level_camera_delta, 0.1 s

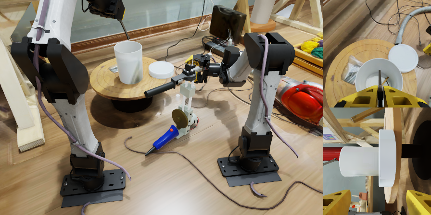R 115 445 752, -99 0 14, 0 100 1, 56. L -141 208 685, 33 67 67, 90 -1 -43, 4. Camera 615, 0 67 74, 100 0 0

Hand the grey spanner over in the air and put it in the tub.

R493511499495499500501 L496499496499505502496
